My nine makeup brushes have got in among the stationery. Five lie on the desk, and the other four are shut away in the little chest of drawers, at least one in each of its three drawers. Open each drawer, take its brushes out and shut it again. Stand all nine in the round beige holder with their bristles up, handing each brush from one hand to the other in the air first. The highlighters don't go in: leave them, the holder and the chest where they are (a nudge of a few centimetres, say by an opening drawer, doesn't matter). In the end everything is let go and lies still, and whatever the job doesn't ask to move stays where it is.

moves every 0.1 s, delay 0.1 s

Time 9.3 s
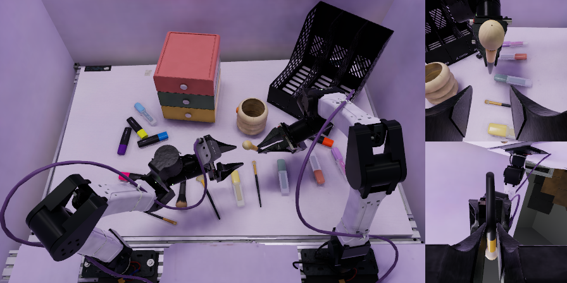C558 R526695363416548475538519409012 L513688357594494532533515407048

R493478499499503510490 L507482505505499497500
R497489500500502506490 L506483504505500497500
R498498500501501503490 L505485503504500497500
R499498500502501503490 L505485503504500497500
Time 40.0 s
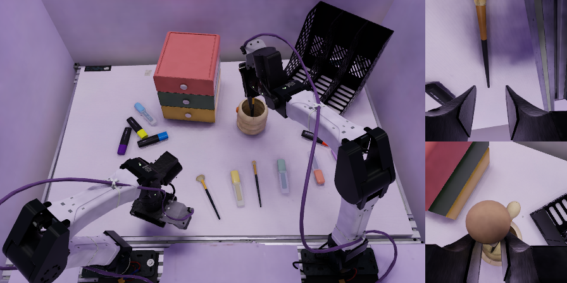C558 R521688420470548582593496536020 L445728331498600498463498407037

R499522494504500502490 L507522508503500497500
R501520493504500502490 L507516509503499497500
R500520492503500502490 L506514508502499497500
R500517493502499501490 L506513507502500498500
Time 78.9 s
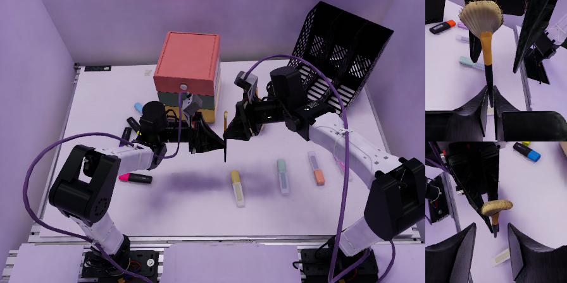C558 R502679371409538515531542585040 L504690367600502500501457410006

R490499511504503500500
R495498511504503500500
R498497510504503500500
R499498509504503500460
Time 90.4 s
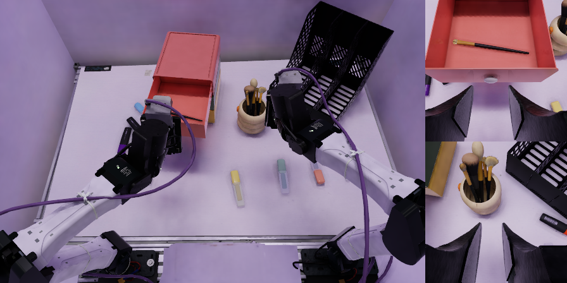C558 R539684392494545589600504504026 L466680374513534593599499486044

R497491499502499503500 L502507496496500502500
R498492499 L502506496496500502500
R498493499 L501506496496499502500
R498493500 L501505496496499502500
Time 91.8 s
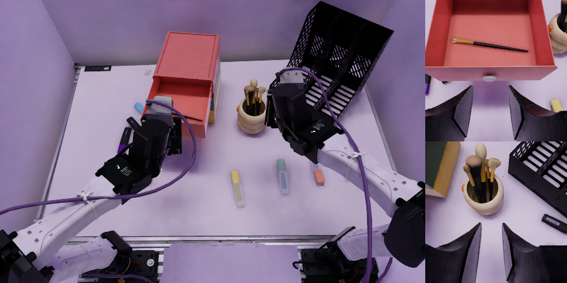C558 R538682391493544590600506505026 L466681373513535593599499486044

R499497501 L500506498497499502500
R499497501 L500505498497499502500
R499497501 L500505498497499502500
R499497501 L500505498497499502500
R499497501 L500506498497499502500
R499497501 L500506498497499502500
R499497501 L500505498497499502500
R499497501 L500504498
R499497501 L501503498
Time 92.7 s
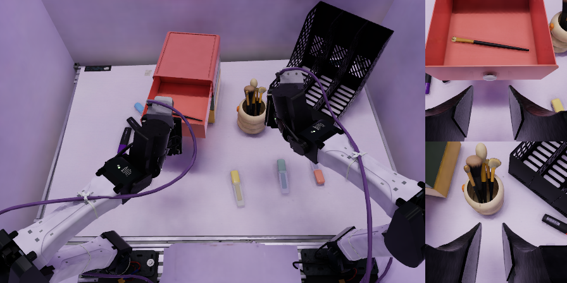C558 R538682391492544589600506505026 L466681373513536592599500486044

R499497501 L501503498
R499498501 L501503498
L500503498
L500503499
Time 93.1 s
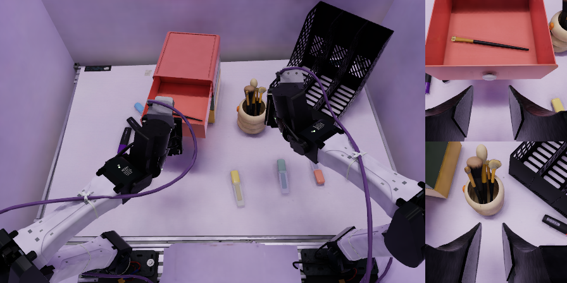C558 R538681391492544590600507505026 L466681373513536592599500486044

L500503499
L500503499
L500503499
L500503499
L500503499
L500502498
hold
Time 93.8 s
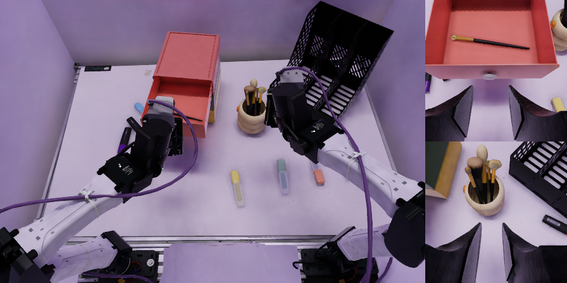C558 R538681391492543590600507505026 L466682373512537592599501487044

hold
hold
hold
hold
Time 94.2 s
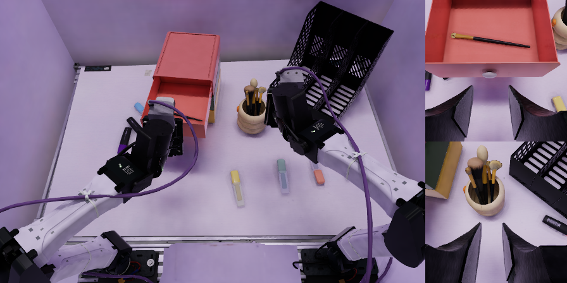C558 R538681391492543590600507505026 L466682373512538592599501487044

L500501495493499496500
L499504490485497493500
L499491489477491485500
L499482487472485479500
L498475493467476471500
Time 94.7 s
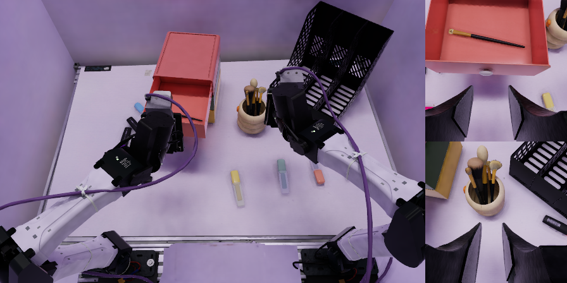C558 R538681391492543590600507505026 L467677372512546588599491492044

L498475496464469466500
L498490505461462465495
L500505509460458464495
L500520512460456466492
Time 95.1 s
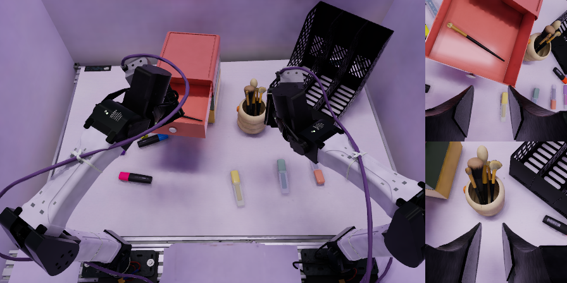C558 R538681391492543590600507505026 L469662377505563577588461526042

L500525513460454468495
L500525513464456473494
L500524514468459477500
L500529509473468484500
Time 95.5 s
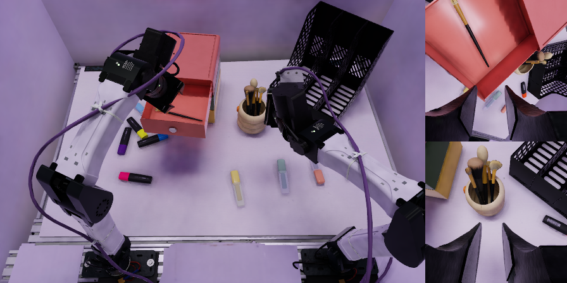C558 R538681391492543590600507505026 L470665388499584555554454571034

L499531507477475490500
L498534502481485496500
L498535500485492499500
L496530497488496501500
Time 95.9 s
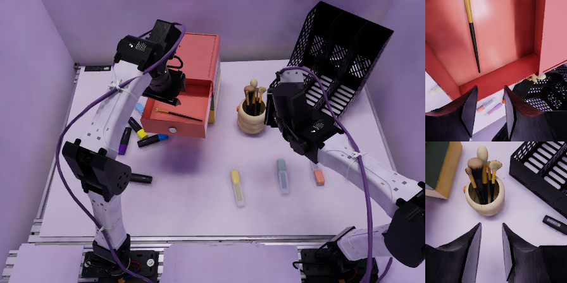C558 R538681391492543590600507505026 L472673393496592539532464588034

L495524496491498501500
L495520496492499501500
L495519495492499501500
L495512497495499501500
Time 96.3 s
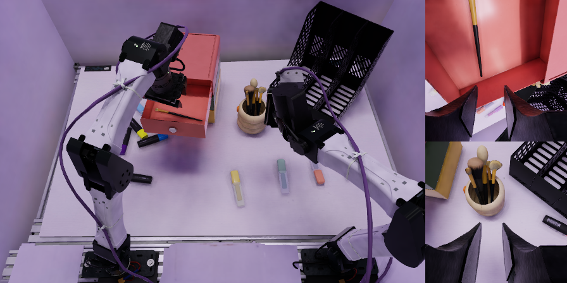C558 R538681391492543590600507505026 L472676394496593536530467590034

L495507498497499501500
L494507498497499501500
L495507498497499501500
L495507498497499501500
L495507498497499501500
L494507498497499501500
L494507498497500501500
L495507498497500501500
L495507498497500501500
L495507498497499501500
L495507498497500501500
L495507498497500501500
L495507498497500501500
L495507498497499501500
R492499493496491499500 L493520497493499502500
R484497485492481499500 L491534495489498503500
R473488472487467501500 L492543495486498504500
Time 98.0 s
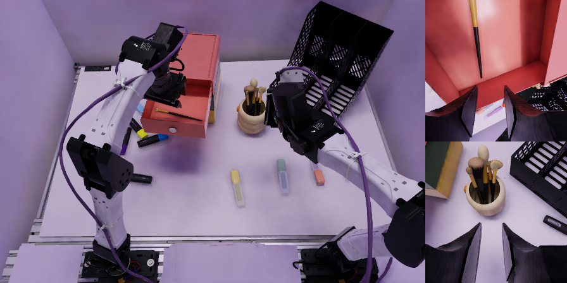C558 R537681391490544589599507508026 L471677394495594534529469590034

R467478462484457503500 L494546497485499504500
R461464453484447508507 L498539501487499504500
R459457446483440512507 L499533501488500503500
R459453444486437516509 L500528501490500502500
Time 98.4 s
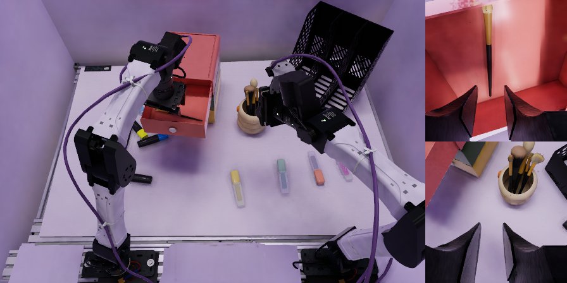C558 R527673384458552574590516540030 L470688394490597523529480594034

R459452444489437519505 L500522501492500501500
R461465454491445518506 L499514500496500500500
R464473462492453517500 L499509499499500499500
R469481475495465514500 L499509497
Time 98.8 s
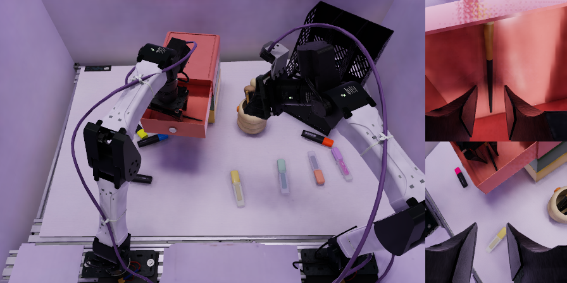C558 R516657374419545539555532577038 L470695395488598518529487595034

R473486486498475511500 L498513496
R482493493499486506500 L498515495
R487497499500493503500 L498516494497500500500
R491497500501496502500 L498517492496500500486
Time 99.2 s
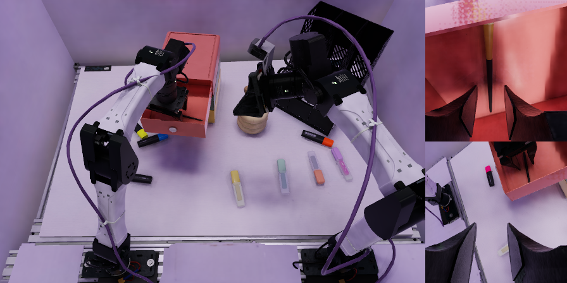C558 R509654371410538520536539585039 L470695395489597521529483594034

R493496499501496502500 L497517491495500501486
R497498499500498501500 L497516489495500501480
R500500499 L497515488495500501489
L497515489495500501483
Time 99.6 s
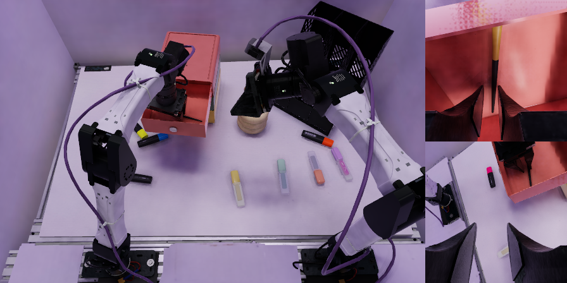C558 R508654371409538520535539585039 L469696394489597521529483594013

L498514491495500501491
L498514492495500501495
L498515491494500501500
L498515491494500501500
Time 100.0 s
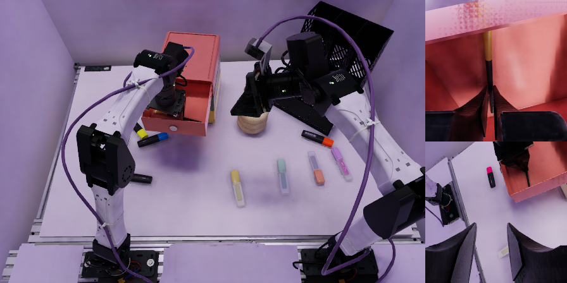C558 R508654371409538520535539585039 L469696394489597521529483594006

L500513493495501501496
L501511494495501501496
L499502492495501501496
L497492489495500501496
L497479488497500500496
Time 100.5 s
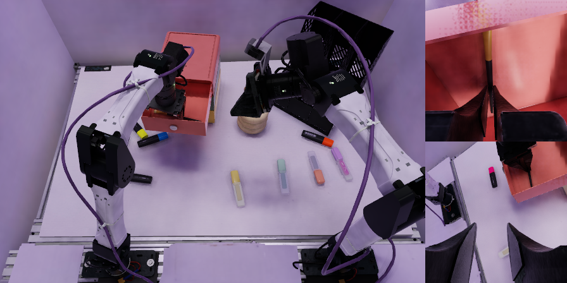C558 R508654370409537518533539586039 L469695394489597522529482594006

L497469488500500498496
L502451488506503495496
L506438486512505492496
L522432480518514488496
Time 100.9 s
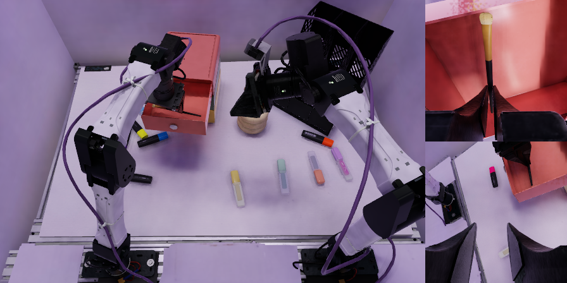C558 R507654370409537518533540586039 L469687394491596526529478593006

L536430473523522485496
L553439465528537482496
L567454462531547481496
L564469467537555483496
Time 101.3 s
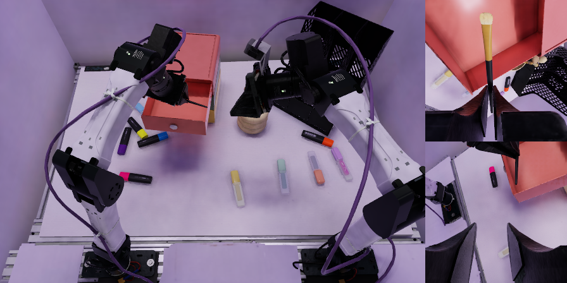C558 R507654371409537518532539586039 L478669387510588546540454579006

L560473476544559483496
L547474484553558486496
L539469487561556487496
L533467487568553489496
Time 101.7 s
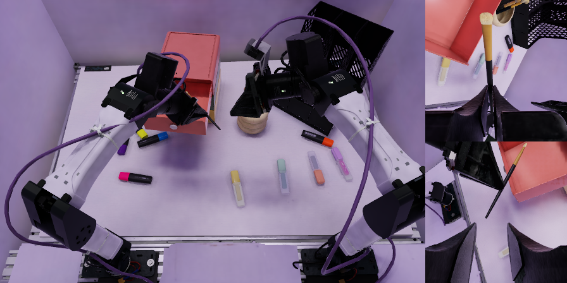C558 R507654371409537518532539586039 L490668376547568556562429535006

L530465485572550491496
L527466484574546493496
L524468482575542494496
L521476482569535496496
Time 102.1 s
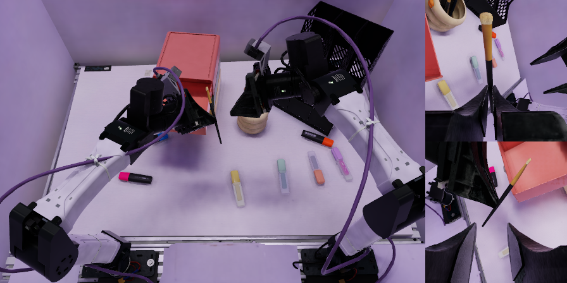C558 R507654371409537518532539586039 L497668372576533556557425467006

L517483483561530497496
L512489486545521498496
L509495489531515498496
L506498493519510499496
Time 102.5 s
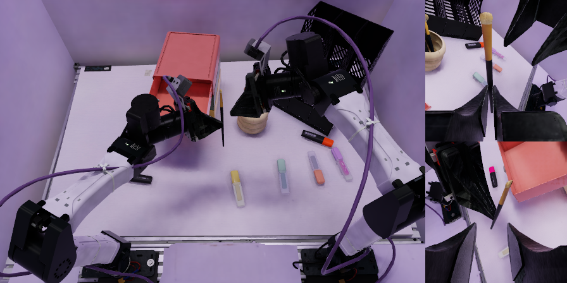C558 R507654371409537518532539586039 L501667369589507544542449424006

L504502494512507500496
L504497494508505499496
L504492494507503499496
L503493494505503499496
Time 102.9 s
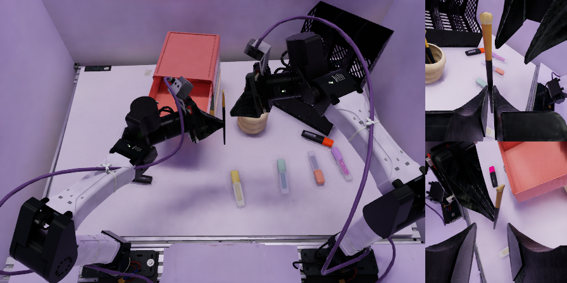C558 R507654370409537517533539586039 L502666369591503541538457418006

L502494495505503499496
L502495495505503499496
L502495496505503499496
L502494496505502499496
L502495495504503499496
L501495496504503499496
L502495496504503499496
L502495495504503499496
L502495495504503499496
L501495495505503499496
L502495495504503499496
L502495495504503499496
R497500503498501499500 L502495495504503499496
R494501505497502499500 L501495496504502499496
R488502510496502499500 L501495496504502499496
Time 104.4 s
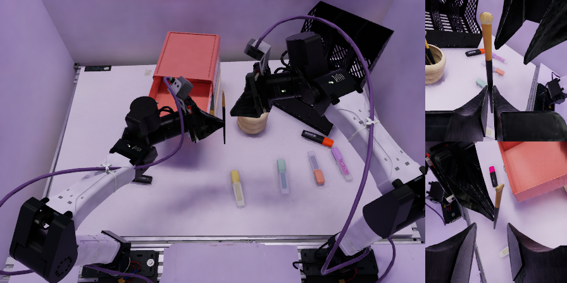C558 R507654371409537518533539586039 L502666369591502541538457418006

R484505513496502500500 L501495496504502499496
R480505511496501500500 L501495496504502499496
R478505508497501500500 L501496495504502499496
R482500505 L501496496504502499496
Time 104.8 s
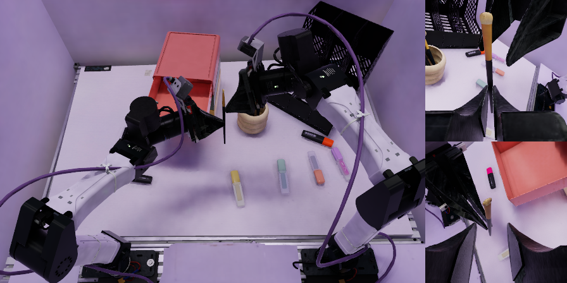C558 R504656374410540517534542584039 L502665369591502541538457418006

R485497503 L501496495504502499496
R490495503 L501496495504502500496
R493495503 L501497495503502500496
R494496502501500502461 L501497495503502500496
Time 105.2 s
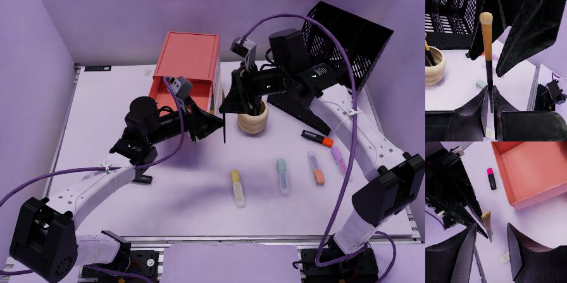C558 R501657375410540517535542584039 L502665369591502541538458418006

R495497501500499502461 L501497495503502500496
R495497501500499502474 L501497495503502500496
R496498503501500501495 L502497495503503499496
R496498503501500501495 L502497495503503499496
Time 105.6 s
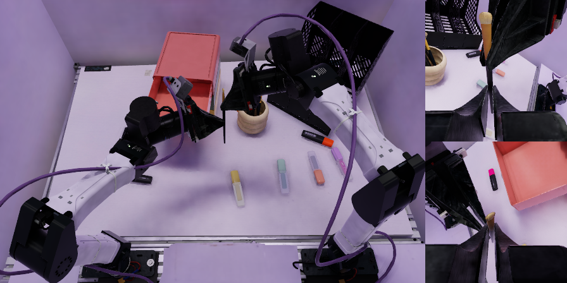C558 R500656374410540516534543584006 L502665369591502542538458418006

R496498503501500501495 L502497495503503499496
R496498503 L502497495503503500524
R496498503 L502497495503503500524
R496498502 L502497495503503500521
R497499501 L501497495503502500500
R498498499 L501497496503502500500
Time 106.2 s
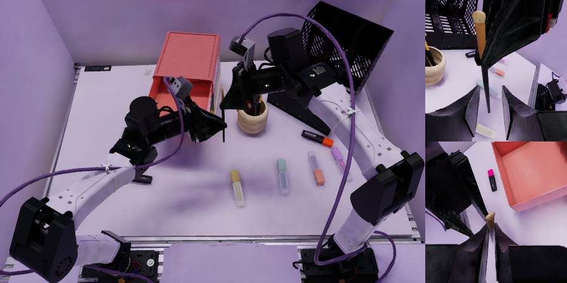C558 R500656375410540517534543584006 L502665369591502541538458417028

R498498499 L501497496503502499500
R499498499 L501497496
R504498507502506498495 L496499492502502500500
R509498517505513496495 L491502488502503501500
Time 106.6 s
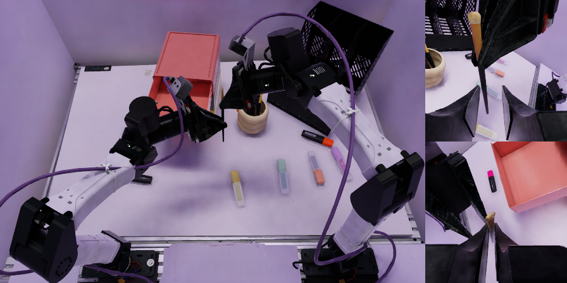C558 R500656376410539517534542584006 L502664369592500540537459416028

R520497531509523492495 L479510492499495503500
R532496546513533489495 L469518495495489505500
R545494562518544485495 L455525498492477509500
R554490569520550484495 L444535507489466513500
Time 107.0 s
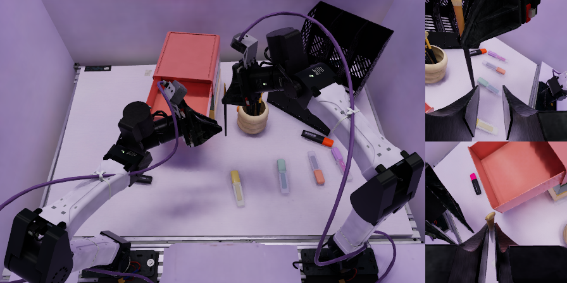C558 R503659383418545534551534579006 L498665366590501543540460417028

R558489573521552485495 L436542512487455520510
R559489574522553486495 L431545515487448525510
R550497567519546488495 L432544516489447531513
R542510561516541490495 L434541513491449535507
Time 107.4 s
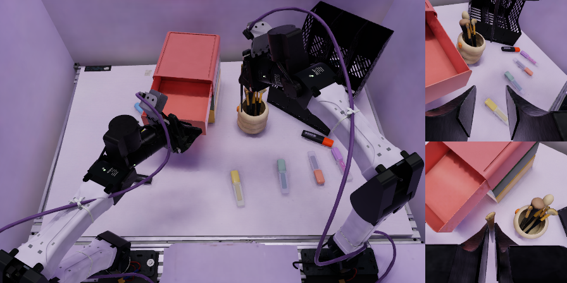C558 R516659402449547572584511553006 L483669367568514572571464440039

R530523550510530493495 L442535516494456535509
R520529539507522495495 L449525519498461533505
R510529526504513498495 L463519521500471526505
R505526518503507500495 L474513520502478519500
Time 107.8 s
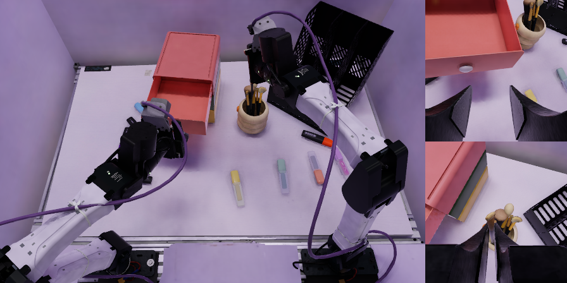C558 R523666416474543586596498529006 L471680370531534589595486472048

R503521510501504501495 L483505516502487512500
R503517506 L490498513503492506500
R504510504 L495494510503496502500
R505507503 L497491508503497500500
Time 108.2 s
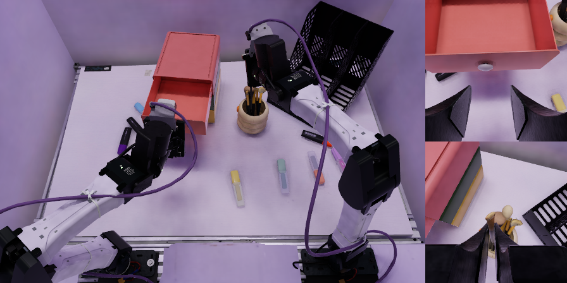C558 R523672419477543587596497527006 L467685373516539591599500483049

R504504502500502501495 L497492505502497500500
R503502501 L497496503
R503503500 L497496503
R504503500 L496496503
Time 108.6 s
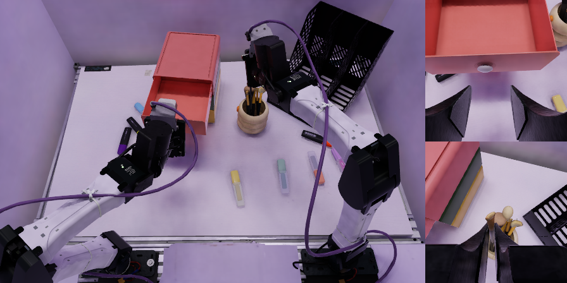C558 R523672419477543587596498527006 L467685374516538591599500483049

R504503501 L496495503501497500500
R504503501 L496495503501497500500
R504503501 L496496503
R504503501 L496495503
R504503501 L496496503
R504503501 L497496503
R503503500 L497495503
R502503500 L497495503
R502503500 L496495503
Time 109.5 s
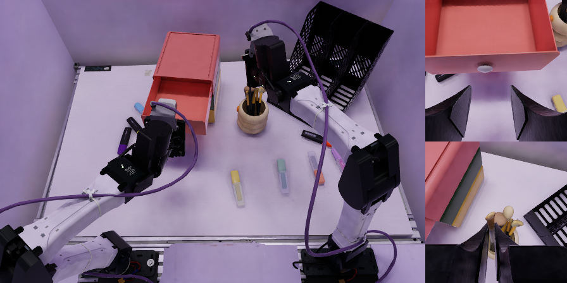C558 R522672419477543587596498527006 L467685374516538591599500483049

R502503500 L496495503
R502503500 L497495503
R502503500 L497496503
R502502500 L497496503
R502502500 L496495503
L496496503
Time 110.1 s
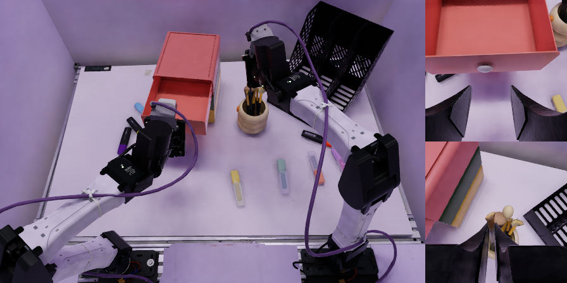C558 R523673419477543587597498526006 L467685374516538591599500483049

L497495503
L497495503
L497495503
L496495503
L496496503
L497495503
L497496502
R500500502502499501495 L499494507
R499501503504499501495 L501493511502499499500
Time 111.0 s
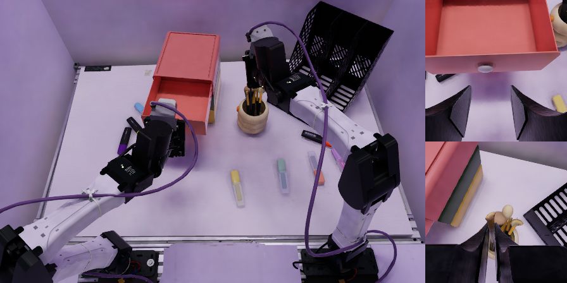C558 R523673419477543587597498526006 L467685374516538591599500483049

R499512503504499502495 L502493519
R499518503504500502495 L502493525503500498500
R498525501504500502495 L505491534503500498500
R496526500504500502495 L508490540504501498500
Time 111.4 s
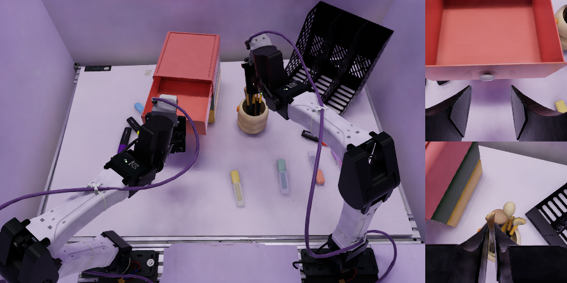C558 R523681419478543587597498526006 L467687378514539591599501485049

R494527498504500502495 L510489549504502498500
R492527496504500502495 L510489554504502498500
R492524496503500502495 L510489558504502498500
R490523495 L510488559504502498500
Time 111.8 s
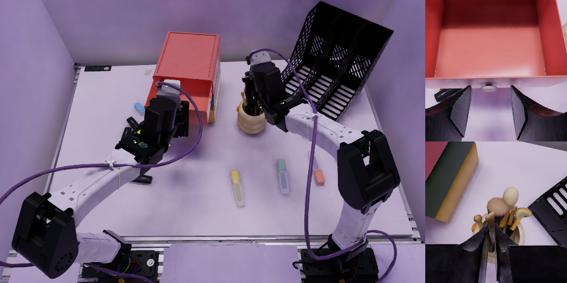C558 R524693418479544588597498524006 L469688392513540591599501486049

R489519496502498501495 L510488558504502498500
R491519496 L509488557504501498500
R493516497500498500495 L507489549504501499500
R493513496 L505490542503501499500
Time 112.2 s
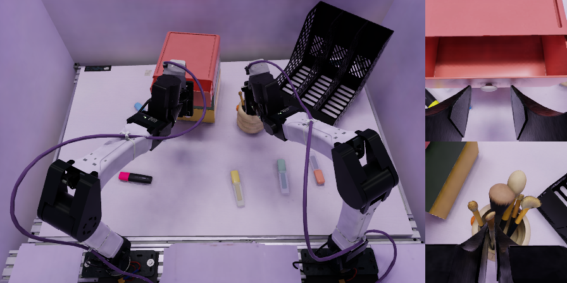C558 R524700416479543588597498524006 L471688409513541591599501486049

R493506498 L504490531503501499500
R493503498 L502491525
R493501498500498500514 L501491517
R493501498499498500514 L500492514
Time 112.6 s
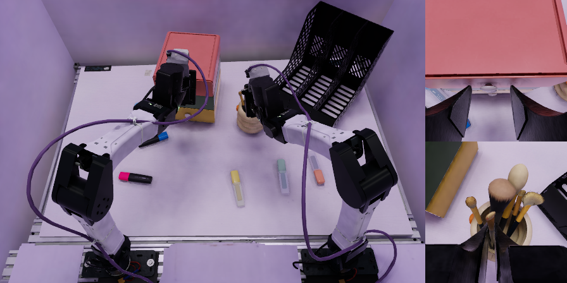C558 R524702416479543588597498524006 L473688418513540591599501486049

R493501498499498499512 L500492510
R493501498 L499492509
R495498494 L499491508
R497494489 L499491507
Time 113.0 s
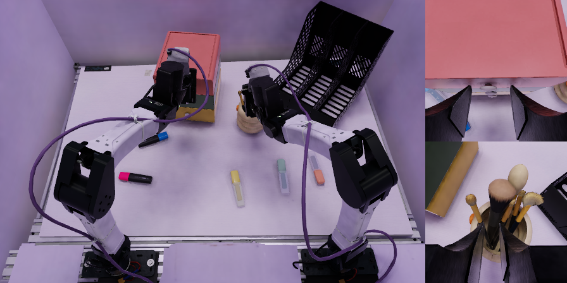C558 R524702416479543588597498524019 L473688419513540591599501486049

R499492482498499498500 L497488500504499499500
R502489475496499498500 L495486493505498498500
R505479465497499498500 L494492486506497497500
R508469459498500498500 L494498478507497496500
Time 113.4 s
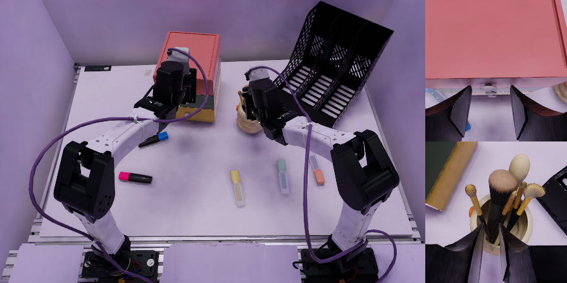C558 R524703413480545587597497524019 L473688418513540591599501486049

R512463452 L493511475506497496500
R513461448 L496521477506498496500
R514465450 L500534489503499497500
R514469454497499499500 L501542501501500499500
